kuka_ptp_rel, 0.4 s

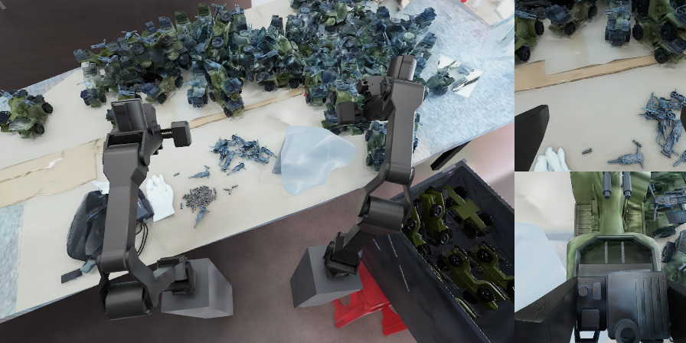R joints -22 92 96 -63 -13 -20, 376 -343 255, 54 2 -84, 2 -100 -1, 45. L joints 1 70 74 -44 1 0, 353 234 298, 78 1 -62, 1 -100 0, 86. Camera -137 2 882, 49 -3 -87, -10 -99 -2

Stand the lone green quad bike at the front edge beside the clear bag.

R: PTP_REL {A1 -7.78, A2 -18.98, A3 -17.31, A4 -1.86, A5 5.18, A6 5.87}
R: GRIP(38.7)
